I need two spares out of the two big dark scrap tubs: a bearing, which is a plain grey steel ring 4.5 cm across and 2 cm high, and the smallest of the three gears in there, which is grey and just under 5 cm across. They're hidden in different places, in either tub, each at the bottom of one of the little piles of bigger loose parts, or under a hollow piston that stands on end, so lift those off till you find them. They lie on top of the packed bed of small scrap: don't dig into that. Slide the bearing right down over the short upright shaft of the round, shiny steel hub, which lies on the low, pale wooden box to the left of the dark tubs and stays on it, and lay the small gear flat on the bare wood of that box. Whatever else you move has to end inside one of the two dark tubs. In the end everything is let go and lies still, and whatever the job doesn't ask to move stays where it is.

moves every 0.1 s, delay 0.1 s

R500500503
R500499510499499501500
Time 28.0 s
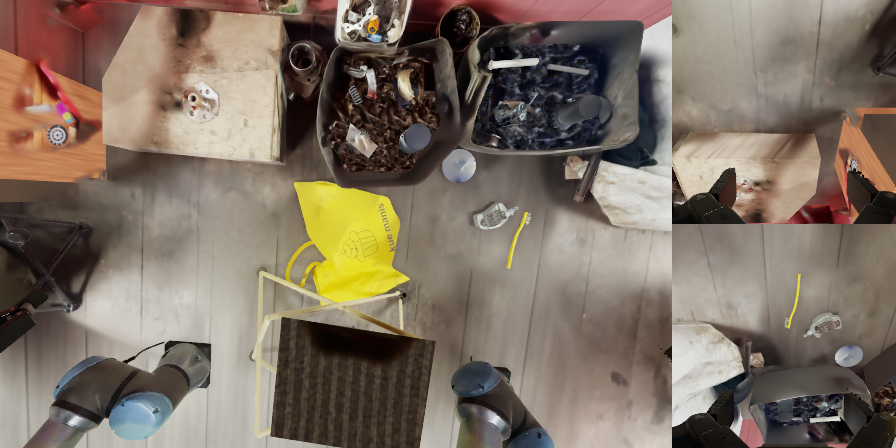C595 R636605192506587549401501511088 L369609213502589546400499506088

R500498522498497501500
R500497536497495502500
R496500550496494502500
R490504563495493503500
R480511576494492502500
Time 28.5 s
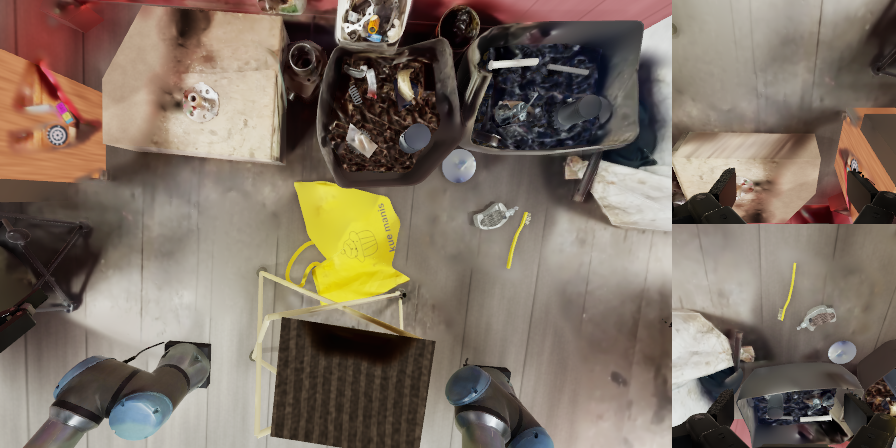C595 R635605209500590544400498503088 L369609213502589546400499506088

R469520586494491502500
R455530593493491501500
R439540595493491500500
R423550594494491499500
R408559588495491498500
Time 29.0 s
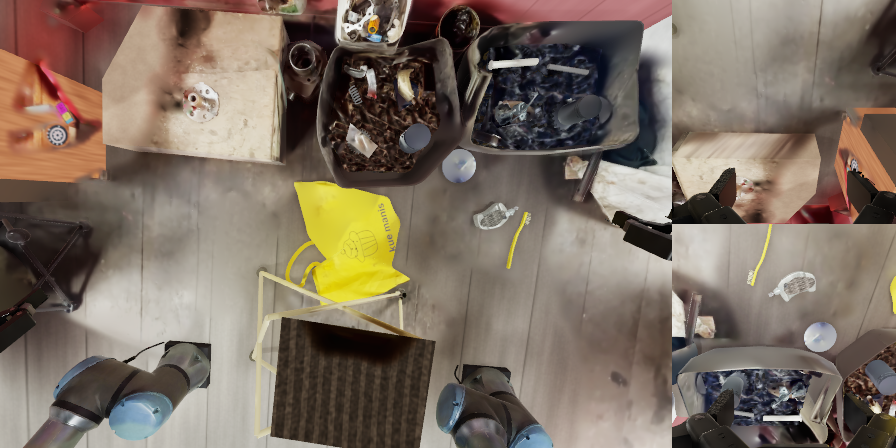C595 R612619251493594534401496489088 L369609213502589546400499506088

R398565577495492498500
R392568564495492498500
R394569550496493498500
R401565536497493497500
R415556523498495498500
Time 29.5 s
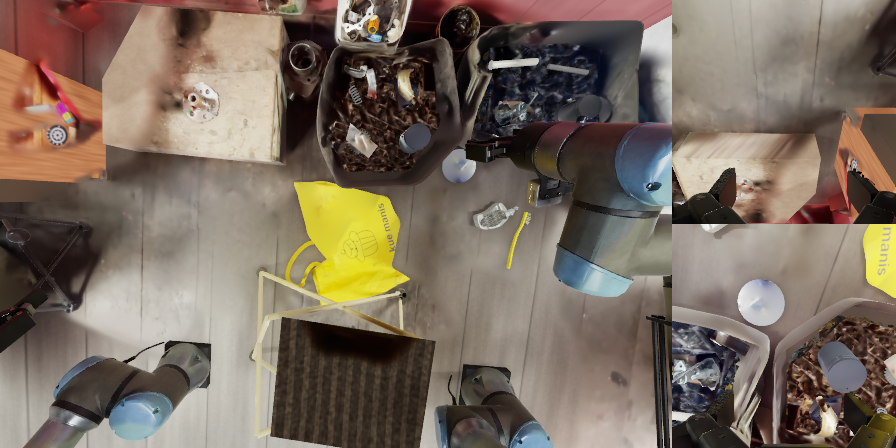C595 R565650280492596526403499477088 L369609213502589546400499506088

R434544514499496498500
R460528507
R483512503
R496502501
hold
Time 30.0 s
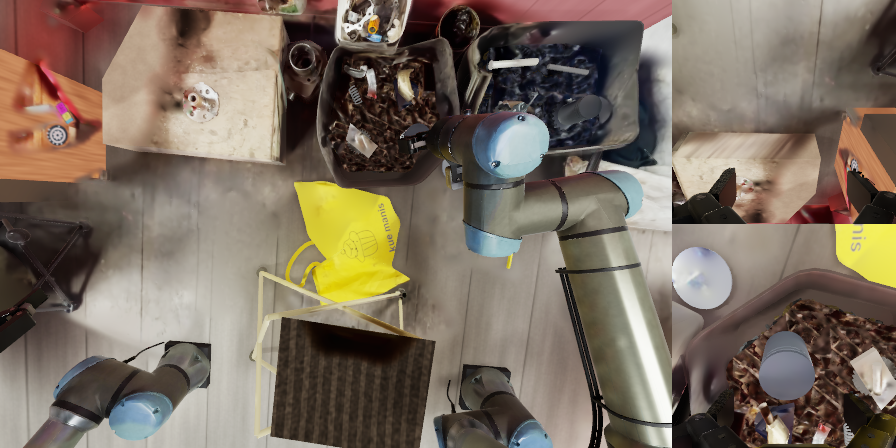C595 R547662283493597525404500473088 L369609213502589546400499506088

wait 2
R500506502
R499510503
R499514503
R499514502
R499515502
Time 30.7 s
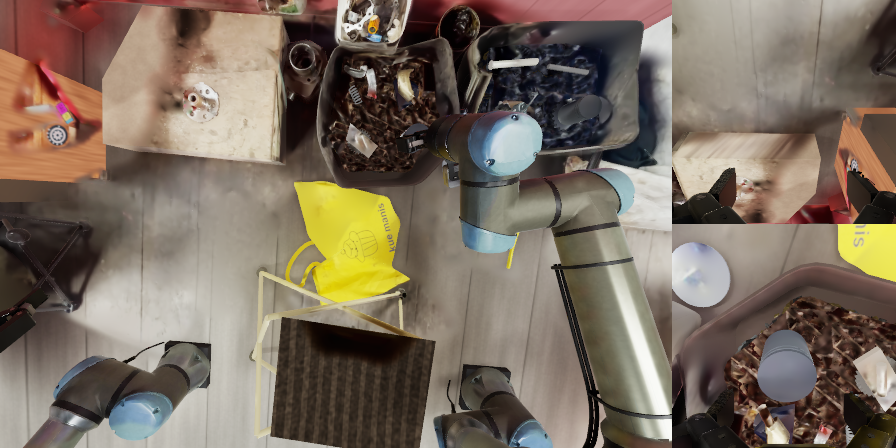C595 R546665284493596525404500473088 L369609213502589546400499506088

R499514503
R499515503
R499514503
R499515502
R499514502
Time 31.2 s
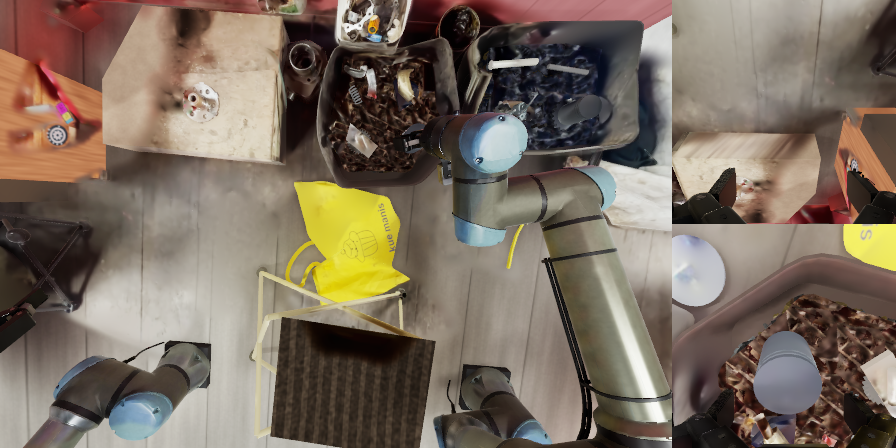C595 R546671286493596525404500473088 L369609213502589546400499506088

R499515501
R499515500
R500515499499499500494
R500514500499499500494
R500510500500500500494
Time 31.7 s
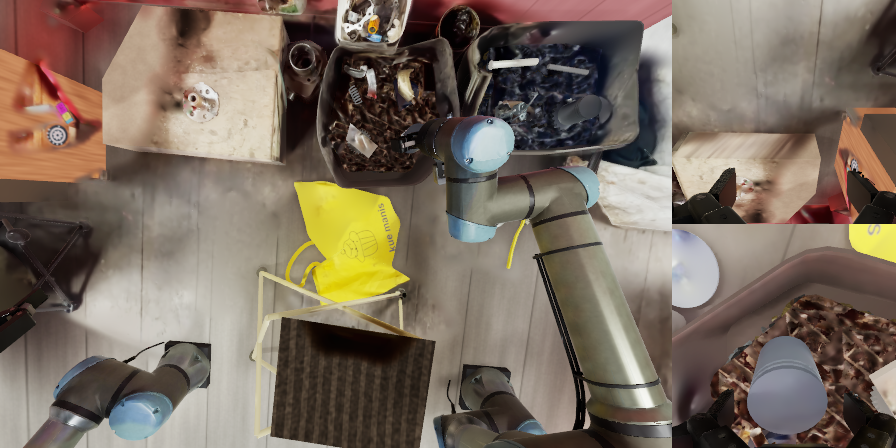C595 R546678286493597525404500473081 L369609213502589546400499506088

R501509500
R501509499
R500509500
R500506500
R500503500
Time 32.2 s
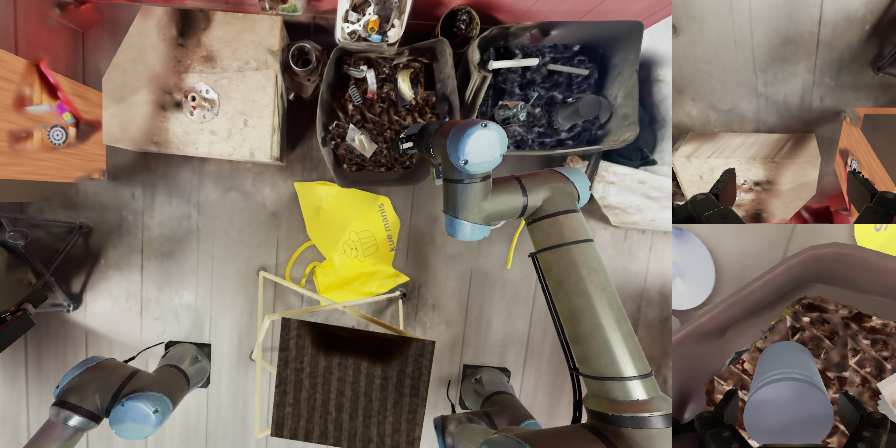C595 R546681286493597525404500473081 L369609213502589546400499506088

R500501499500500500460
R500502499500500500460
R500501499500500500460
R500500500500500500460
R500500500500500500460
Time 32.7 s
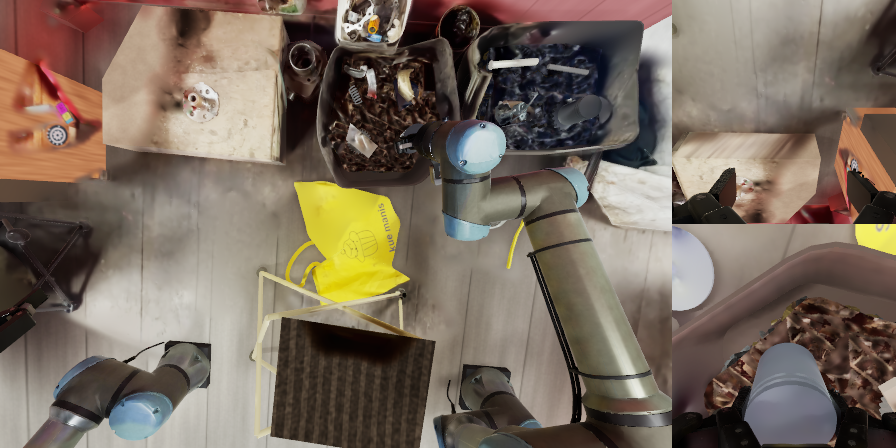C595 R546682286493597525404500473063 L369609213502589546400499506088

R500500500500500500460
R500495500500500500460
R500491500
R500486500
R500483501
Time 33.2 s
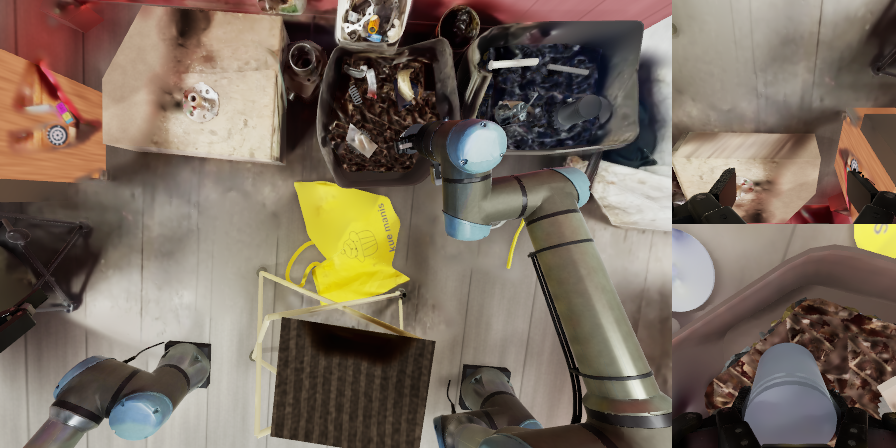C595 R546680286493597525404500473063 L369609213502589546400499506088

R500483501
R500483501
R500488501
R500493501
R500497501
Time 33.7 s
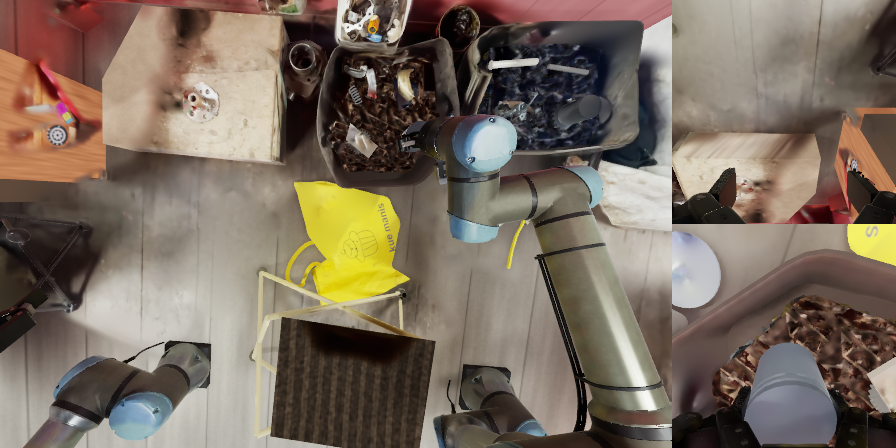C595 R546675286493597525404500473063 L369609213502589546400499506088

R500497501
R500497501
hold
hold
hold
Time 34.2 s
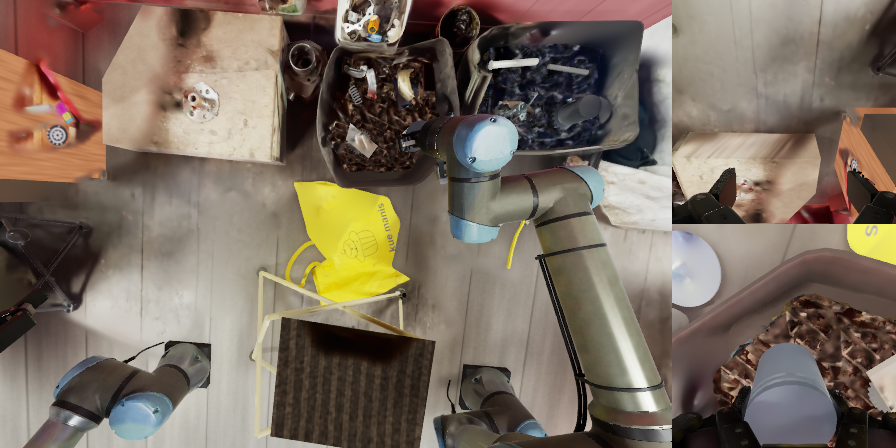C595 R546675286493597525404500473063 L369609213502589546400499506088

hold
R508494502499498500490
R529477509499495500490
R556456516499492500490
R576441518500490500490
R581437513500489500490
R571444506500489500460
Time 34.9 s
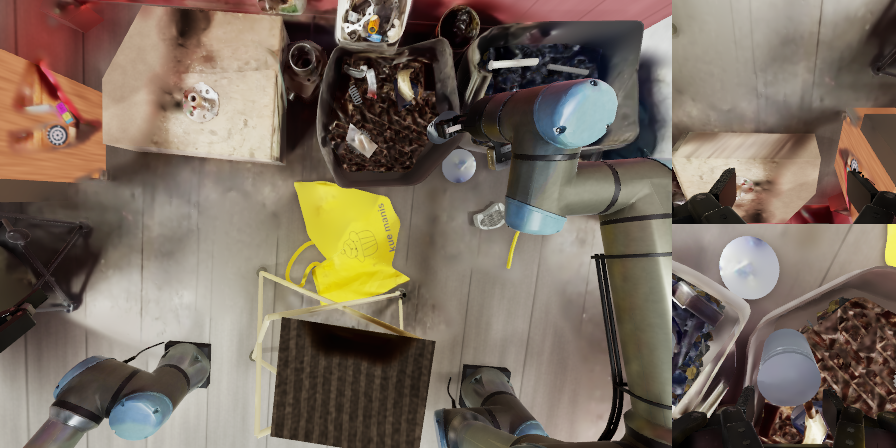C595 R570655292490597523408500462046 L369609213502589546400499506088

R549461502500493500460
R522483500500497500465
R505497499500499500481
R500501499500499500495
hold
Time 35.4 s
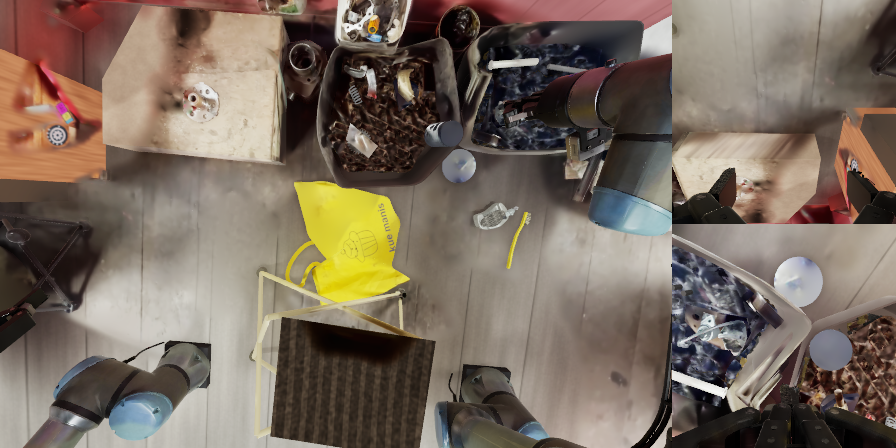C595 R583645292489597523410500456000 L369609213502589546400499506088

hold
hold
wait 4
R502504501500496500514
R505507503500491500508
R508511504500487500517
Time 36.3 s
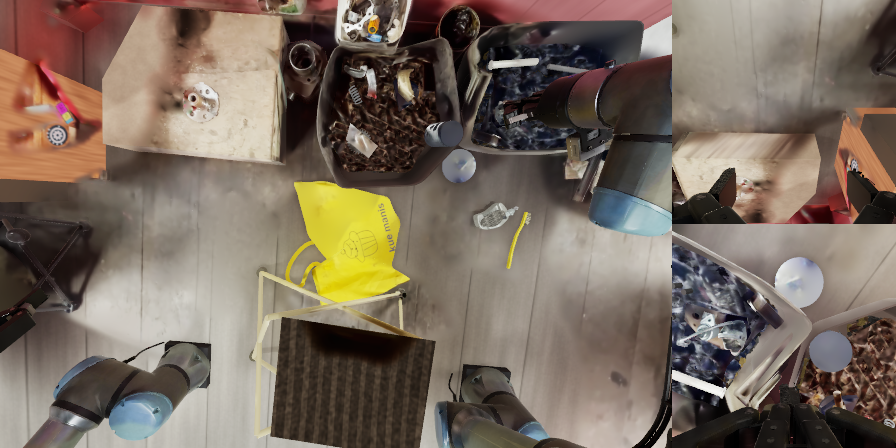C595 R583646293488597523413500451013 L369609213502589546400499506088

R509512504500486500506
R509512504500486500519
R508512504499486500510
R508512504499486500519
R508511504500486500510
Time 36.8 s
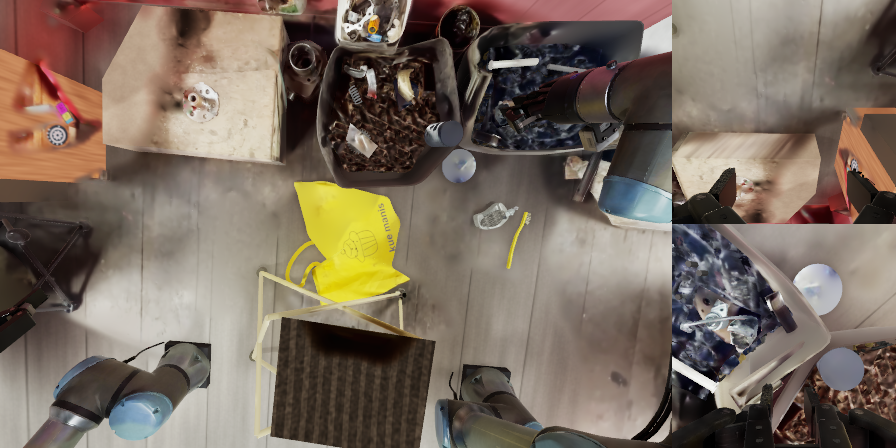C595 R587651294483597519426500433029 L369609213502589546400499506088

R509512504500486500519
R509512504500486500510
R509512504499486500519
R509512504499486500510
R509511504499486500519
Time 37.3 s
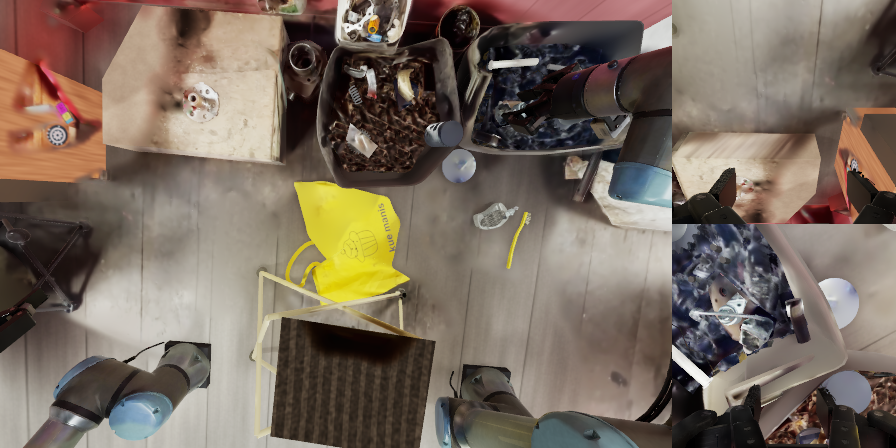C595 R591655296479597515443500418058 L369609213502589546400499506088

R509512504500486500510
R508511504500486500519
R508512504500486500510
R508512503500486500511
R509512503500486500500
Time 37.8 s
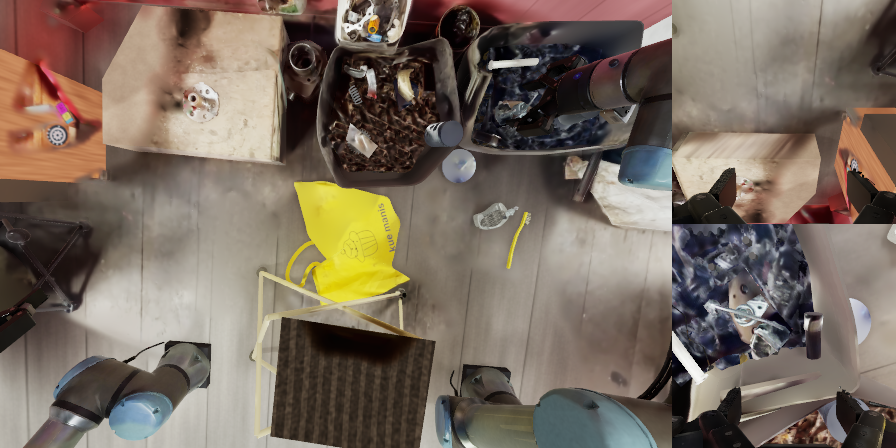C595 R595660298476597510463500407078 L369609213502589546400499506088

R509512504499486500500
R509511504499486500500
R509512504500486500500
R508511503500487501500
R505508502500491501500
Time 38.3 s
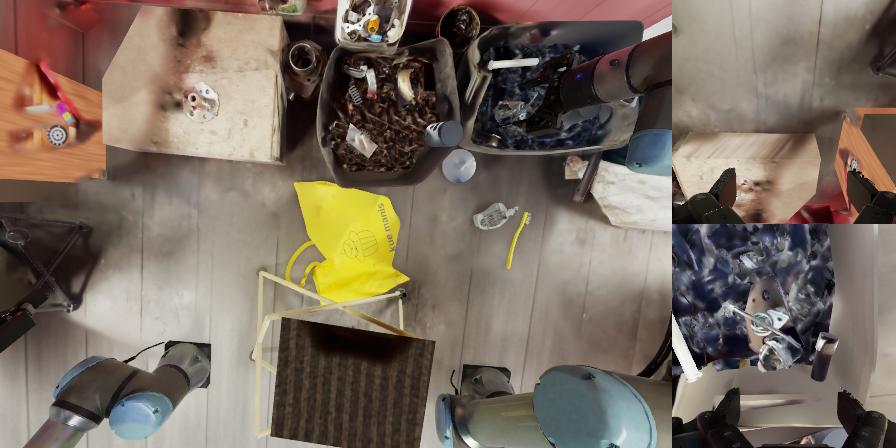C595 R599665299475597504485500401079 L369609213502589546400499506088

R505507502499492500500
R505508502500491500500
R506509503500491500500
R505508502500492500500
R505507502499493500500
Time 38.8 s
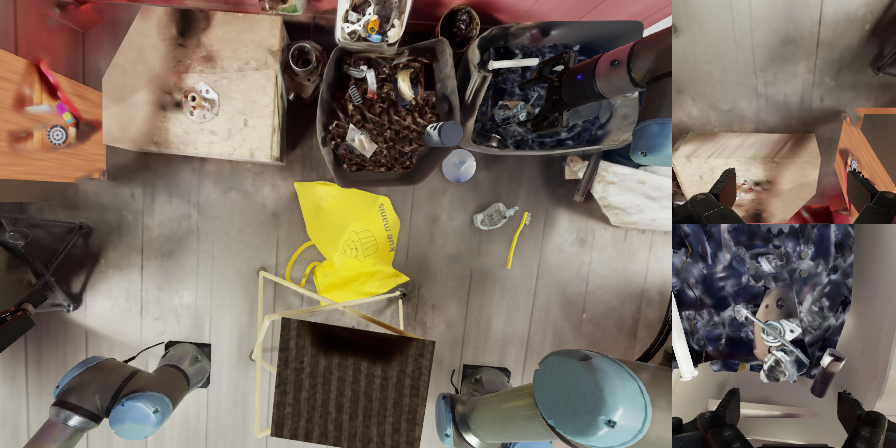C595 R601667300474596501497500400079 L369609213502589546400499506088

R505507502499492500500
R505506502500493500500
R503505501500496499500
R503504501500497499500
R503505501499496500500
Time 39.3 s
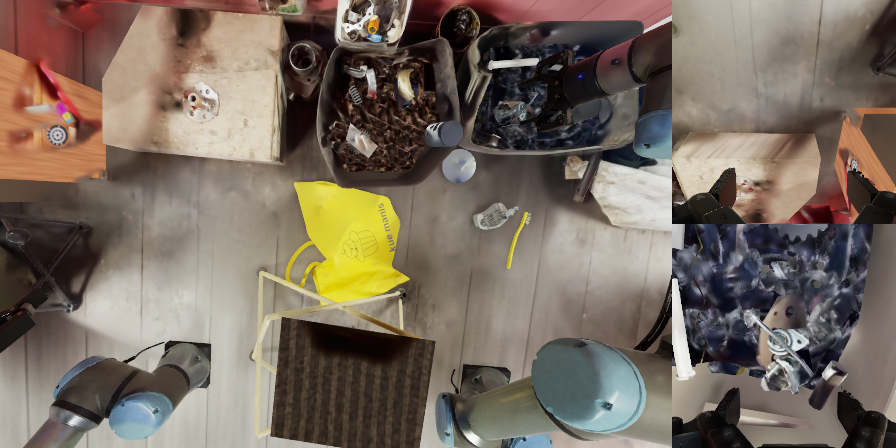C595 R603669301474597499507500400079 L369609213502589546400499506088

R502505501500495500500
R503505501500496500500
R502505501500496500500
R502503501499496500500
R502504501499497500500
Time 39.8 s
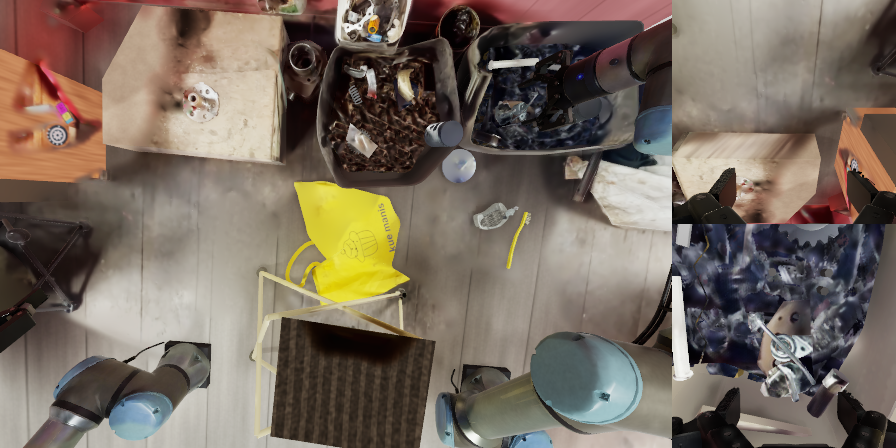C595 R604671301474597497513500401079 L369609213502589546400499506088

R502503501
R502503500500498500500
R502503500
R502504501500497500500
R502505501
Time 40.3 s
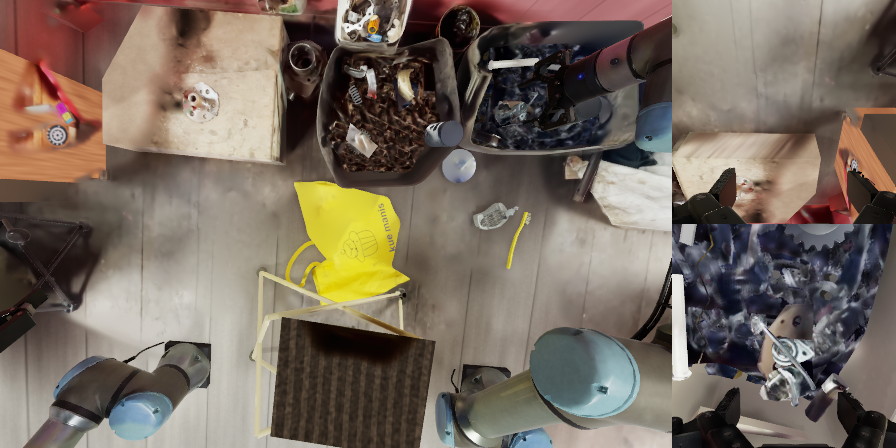C595 R605672301474597496517500401079 L369609213502589546400499506088

R502504501500497500500
R502504500500497500500
R502504500499497500500
R502504501499497500500
R502503501
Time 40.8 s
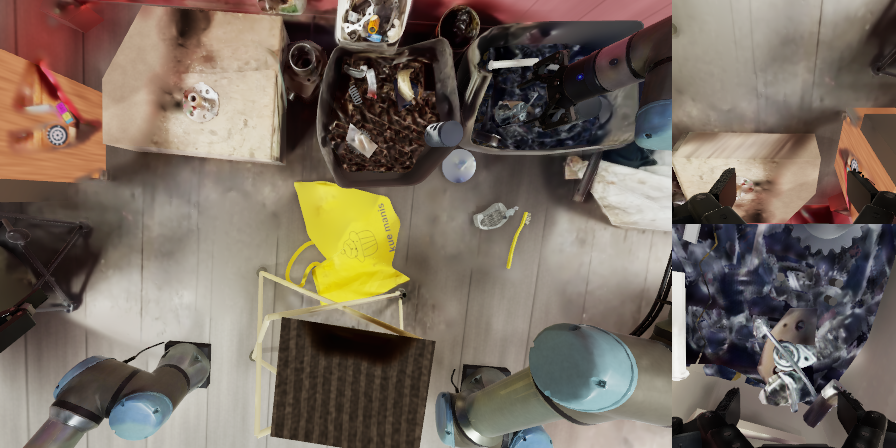C595 R606673302475597494522500402079 L369609213502589546400499506088

R502503501500498500500
R501502500
R501502500
R500502500
R500502500
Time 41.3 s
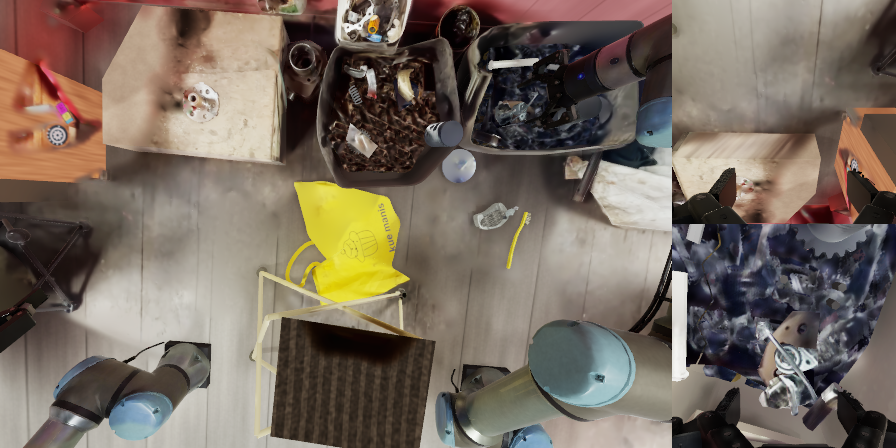C595 R606673302475597494523500403079 L369609213502589546400499506088

hold
hold
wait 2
R499505499
R497510499
R497513499
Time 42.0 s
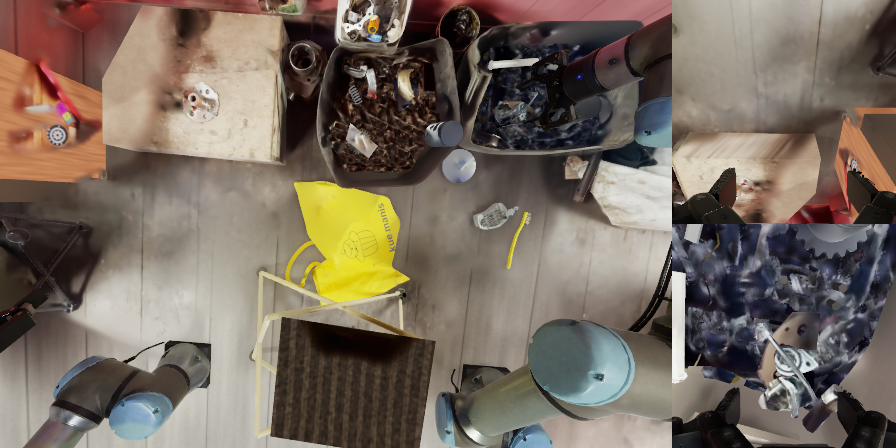C595 R606675302475596494523500403079 L369609213502589546400499506088

R497512500500499500500
R498513500
R498514500
R499514499
R500514499
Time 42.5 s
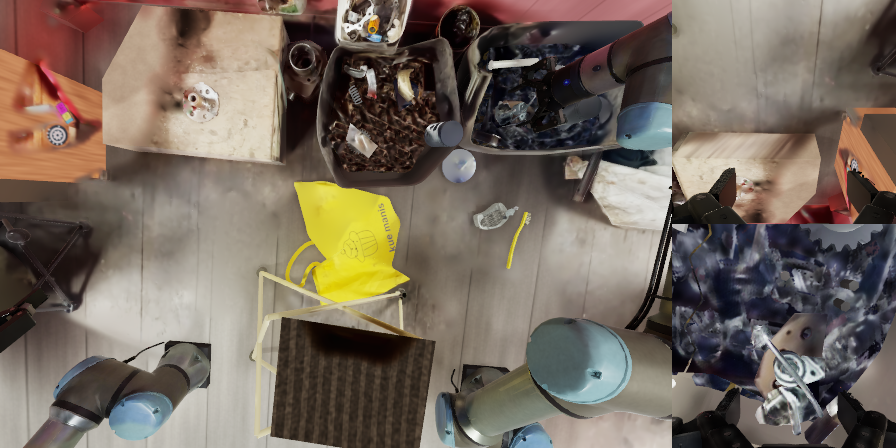C595 R605681302475597493524500403079 L369609213502589546400499506088

R500510500
R500509500
R500509500
R500509500
R500508500
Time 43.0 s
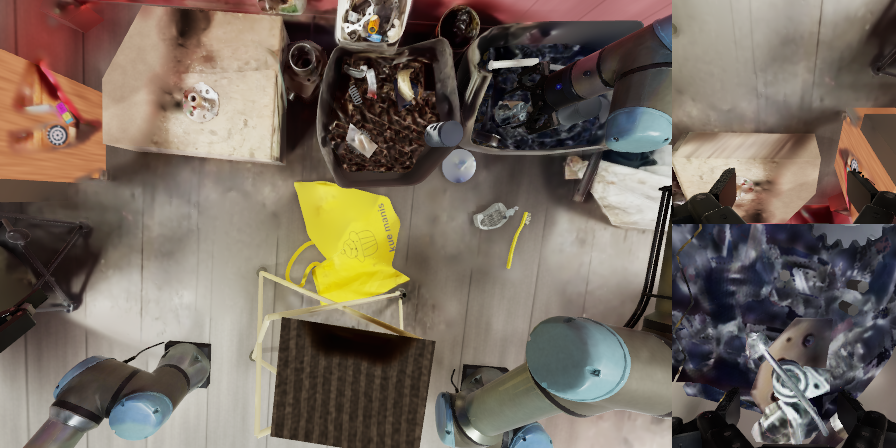C595 R605685302475597493524500403079 L369609213502589546400499506088

R500508500
R500508500
R500508500
R500505499
R500503499
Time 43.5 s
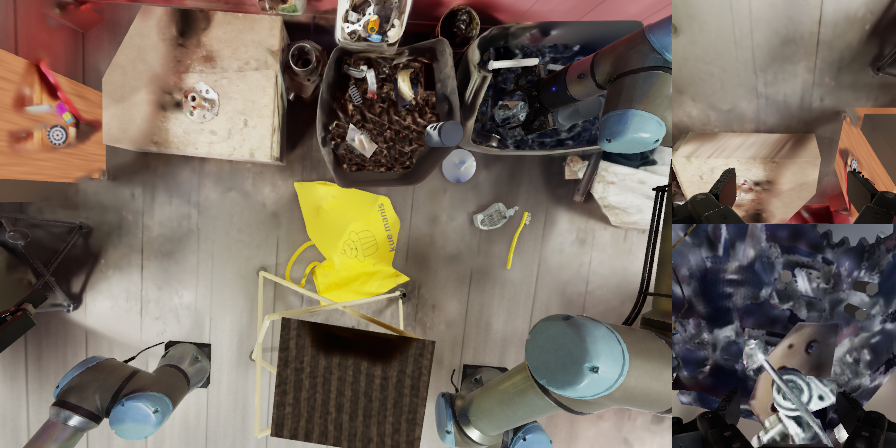C595 R605688302475596493524500403079 L369609213502589546400499506088

R500501500500500500460
R500500500500500500460
R500500500500500500460
R500500500500500500460
R500500500500500500460
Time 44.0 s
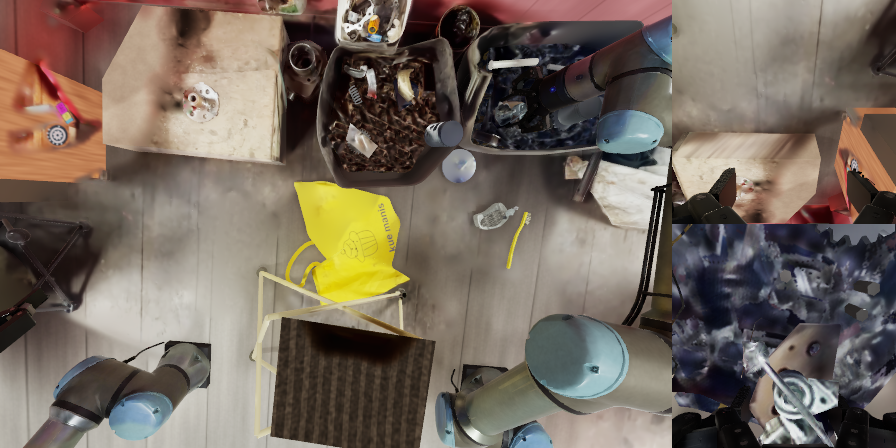C595 R605688302475596493524500403064 L369609213502589546400499506088

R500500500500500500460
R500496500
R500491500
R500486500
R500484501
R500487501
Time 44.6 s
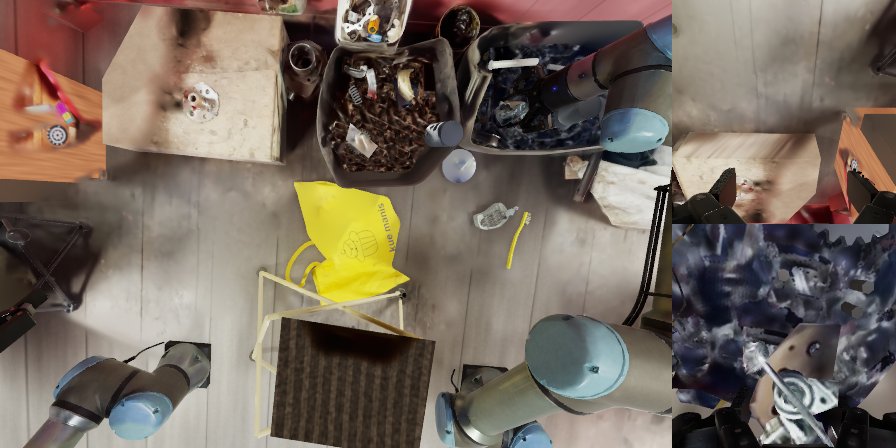C595 R605686301475596493524499403061 L369609213502589546400499506088

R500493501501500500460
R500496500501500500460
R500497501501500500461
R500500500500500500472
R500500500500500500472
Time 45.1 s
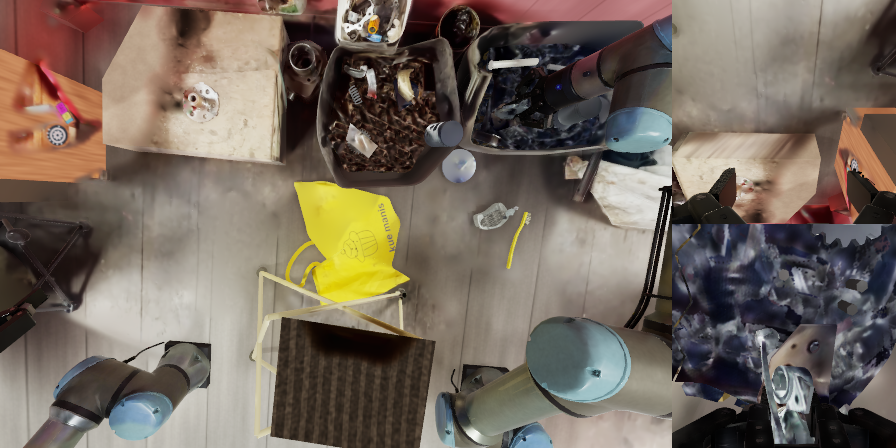C595 R605684301475596493524500403028 L369609213502589546400499506088

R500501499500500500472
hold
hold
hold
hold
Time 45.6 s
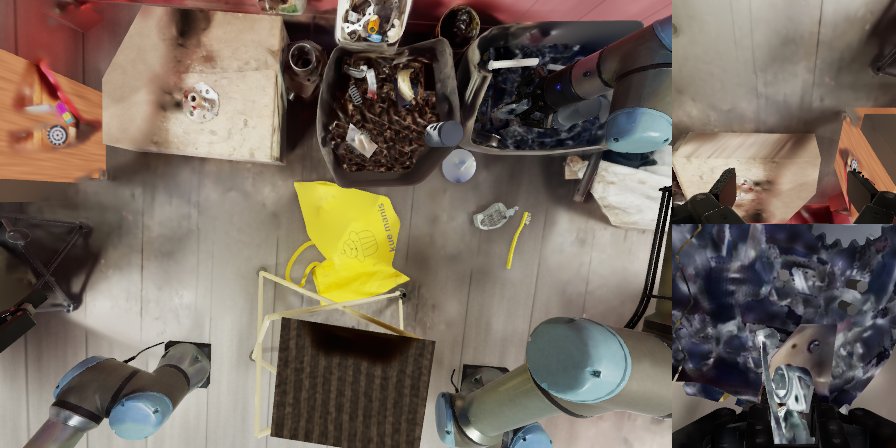C595 R605684301475596493524500403028 L369609213502589546400499506088

R500496500
R500491500
R500487500
R500486500
R500489501
R500493501
R500497501
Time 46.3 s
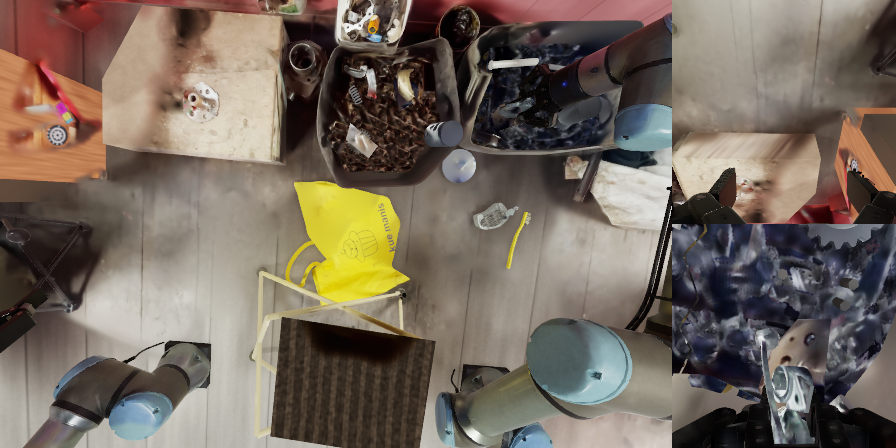C595 R605680301475596493524499403028 L369609213502589546400499506088

hold
hold
R504498505500502500490
R514498517500507500490
R526499532500514500490
R535503539500519500490
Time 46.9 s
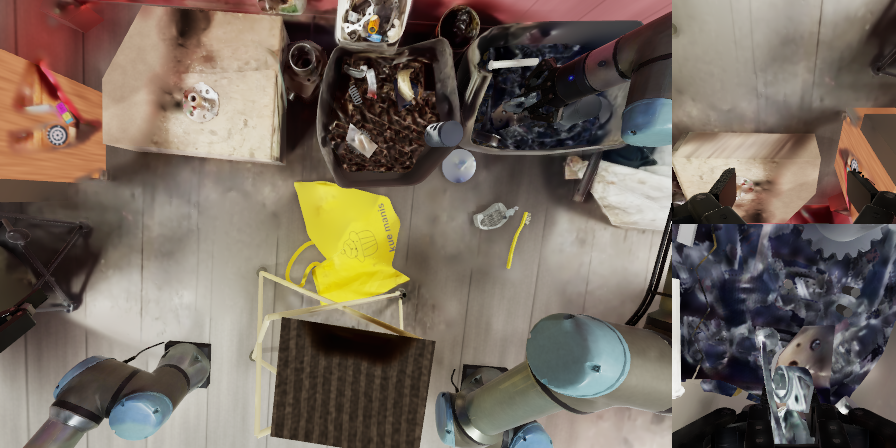C595 R610679307474597496516500401028 L369609213502589546400499506088

R538504538500520500490
R534505530500518500490
R523505520499512500490
R510504508499506500490
R503503502
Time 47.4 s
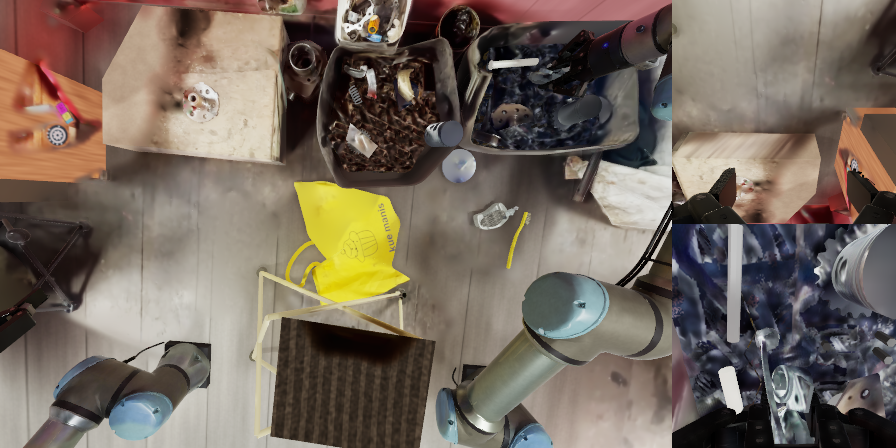C595 R622679319474597502493500400028 L369609213502589546400499506088

R501502499
hold
hold
hold
R500504499500500496490
R501507499499500492490
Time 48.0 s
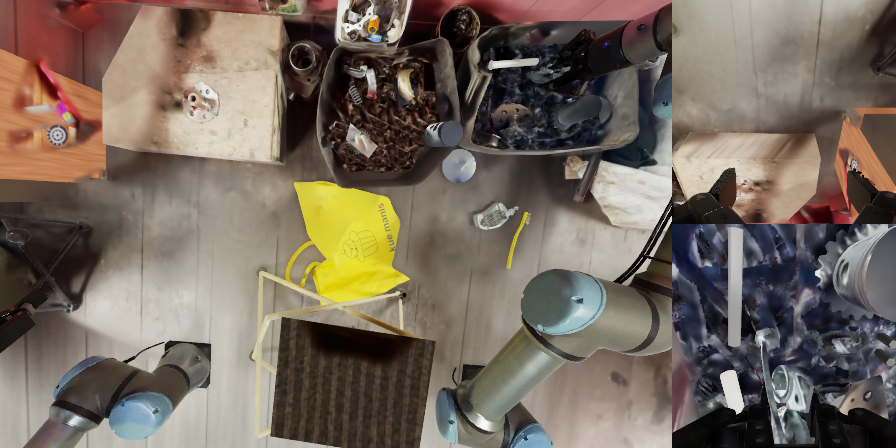C595 R623681319475597501492500400028 L369609213502589546400499506088

R500508499499500487490
R500507500499500486490
R500510499499500487490
R500506500500500490490
R500508500500500495490
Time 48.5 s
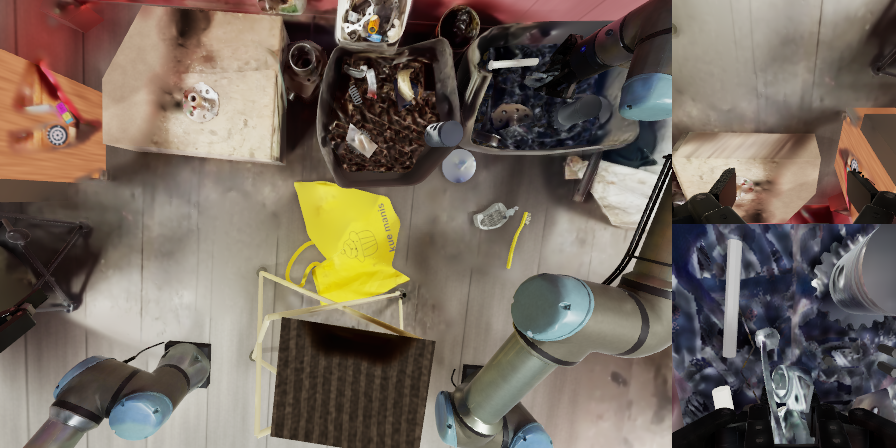C595 R623685318495600500492499400028 L369609213502589546400499506088

R499510500
R499507501
R499505500
hold
R499501500500499500532
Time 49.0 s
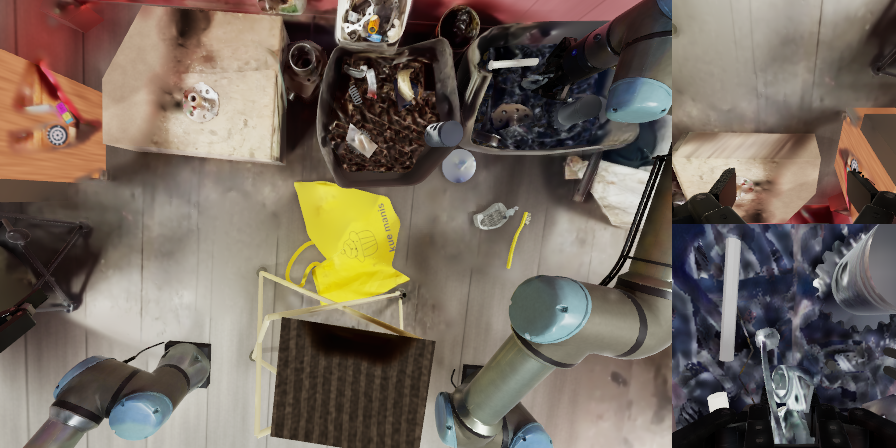C595 R623687318496600499492499400028 L369609213502589546400499506088

R499500501501499500532
R500500501501500500532
R499500500500500500523
R500494500500500500511
R500491500
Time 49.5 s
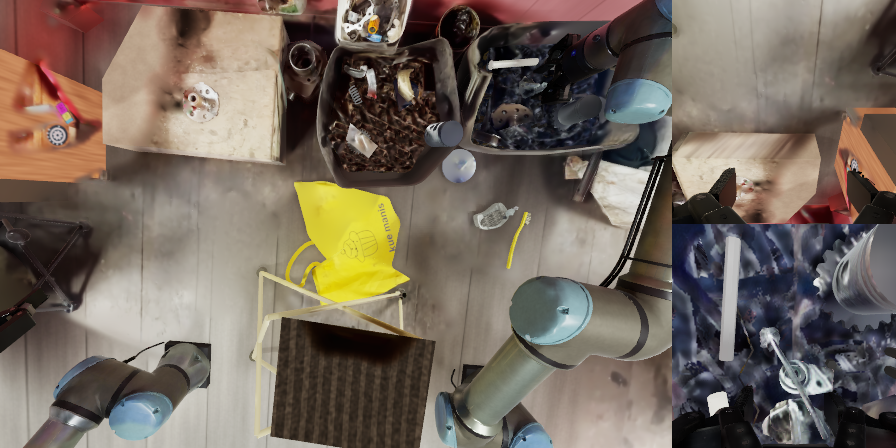C595 R623686319496600500492500400060 L369609213502589546400499506088

R500490499
R500486499500500502500
R500487498500500504509
R500485498501500505509
R500487497501500505515
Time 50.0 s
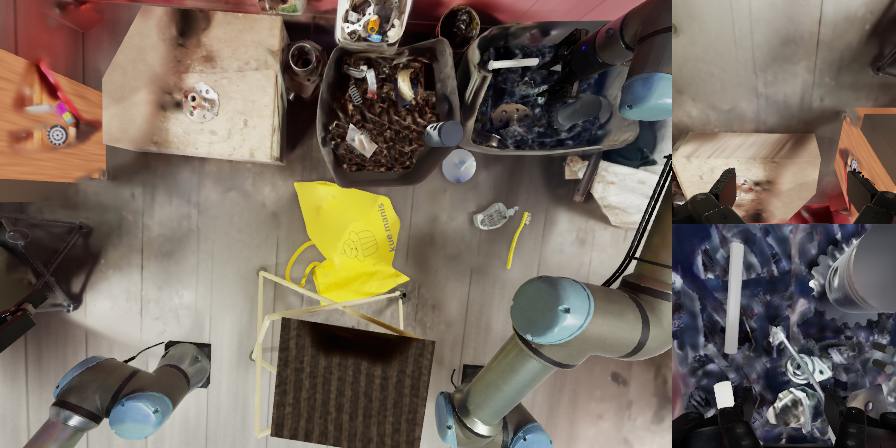C595 R623681318492600500492499400069 L369609213502589546400499506088

R500486497501500505507
R501492498500500504506
R501496500
hold
R500503500
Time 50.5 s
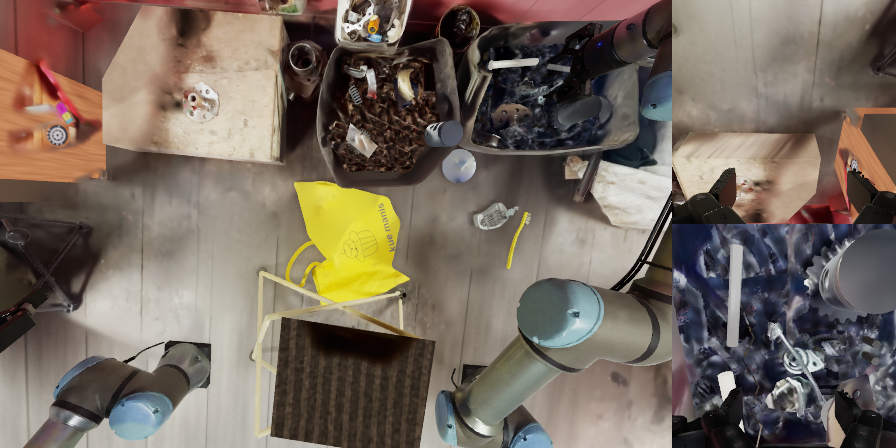C595 R623677317488599501493500400076 L369609213502589546400499506088

R500502500
R500502500
R500502500
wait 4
R497501497500498500500
R488500489500493501500
R475498478500486502500
R465496468500480503500
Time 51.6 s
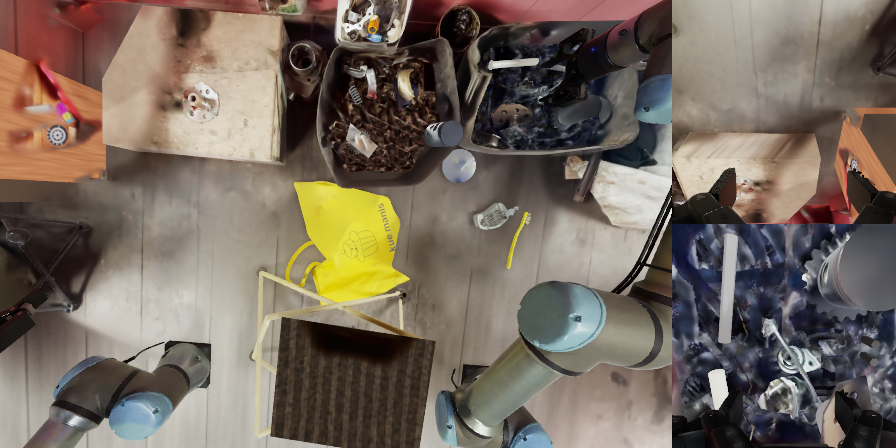C595 R619679314486599499501499400076 L369609213502589546400499506088

R463498463500479503500
R468498464500481503500
R478498474501488502500
R489497487501494501500
R497497497
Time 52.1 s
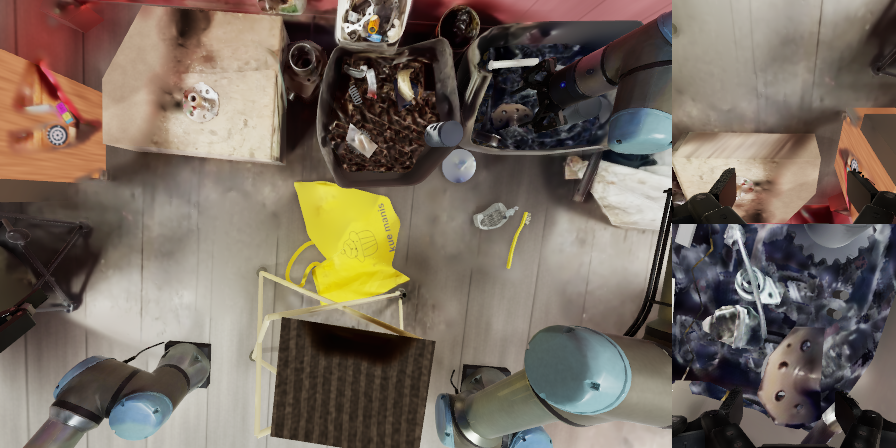C595 R606680300483598495525500403076 L369609213502589546400499506088

R499496500
R499497500
R499497500
R500497500
R500497500
hold
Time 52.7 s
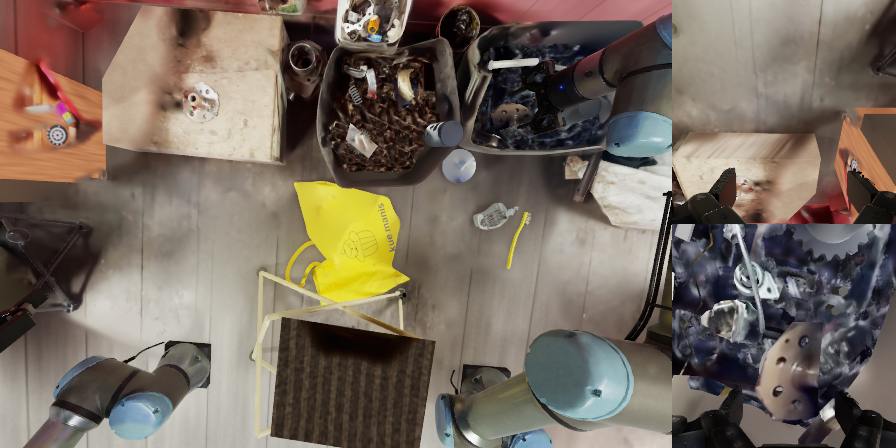C595 R606679300483598495525500403076 L369609213502589546400499506088

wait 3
R500504500
R499509500
R499513500
R498514500
R499515499
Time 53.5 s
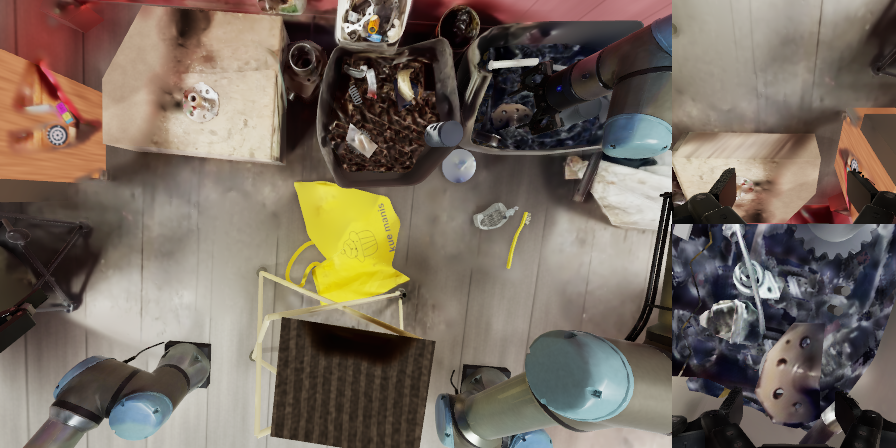C595 R606681300483598496526500403076 L369609213502589546400499506088

R499517499
R499516499
R499515500
R499512499
R500512499
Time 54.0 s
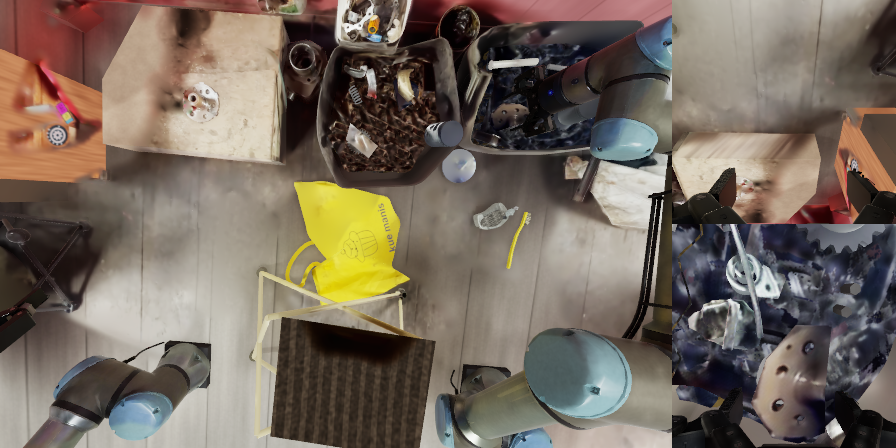C595 R606686300483598496526500403076 L369609213502589546400499506088

R500512499
R500511500
R500509500
R500506499
R500505499
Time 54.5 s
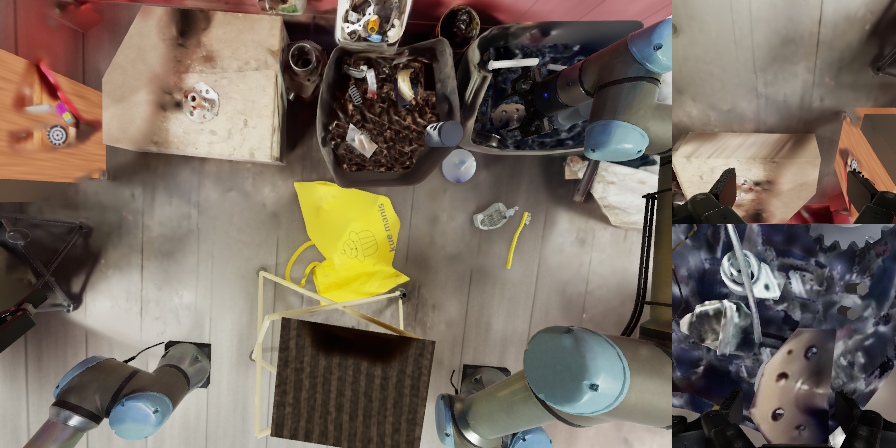C595 R606689300483598496526500403076 L369609213502589546400499506088

R500505499
R500503500
R500504500499500500460
R500503500499500500460
R500502500500500500460
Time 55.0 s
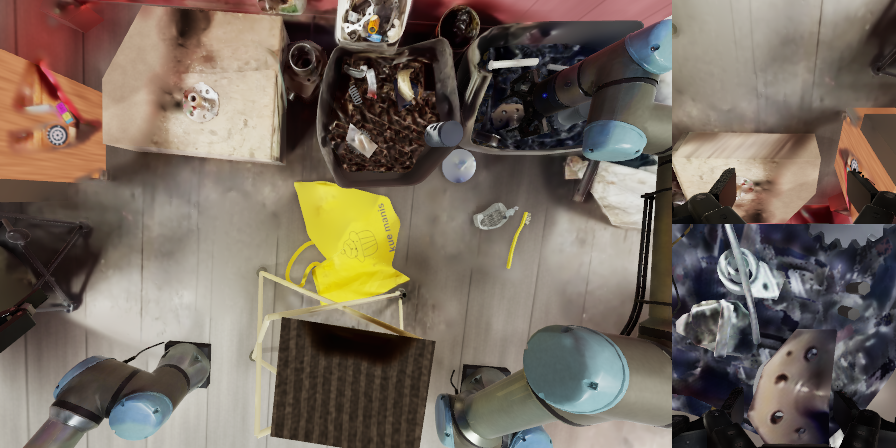C595 R606690300483598495526500403064 L369609213502589546400499506088

R500501499500500500460
R500501499500500500460
R500501499500500500460
R500495500
R500490500
